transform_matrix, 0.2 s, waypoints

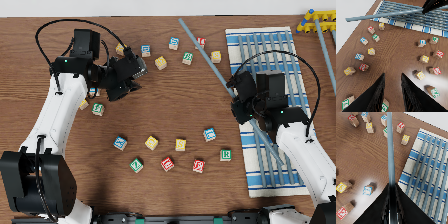R 347 -175 142, 54 24 -81, 48 -88 6, 12. L 382 119 196, 25 -61 -76, -94 -35 -3, 31. Camera 17 31 925, 35 0 -94, -1 -100 0
right matrix: 0.692 0.480 0.540 0.347 0.418 -0.876 0.242 -0.175 0.589 0.058 -0.806 0.142; gripper: 0.012
left matrix: 0.247 -0.936 0.249 0.382 -0.714 -0.350 -0.606 0.119 0.655 -0.028 -0.755 0.196; gripper: 0.031

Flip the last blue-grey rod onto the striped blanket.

right matrix: 0.791 0.240 0.563 0.337 0.211 -0.970 0.117 -0.207 0.575 0.027 -0.818 0.113; gripper: 0.000
left matrix: 0.345 -0.875 0.340 0.365 -0.658 -0.484 -0.577 0.141 0.669 -0.025 -0.743 0.208
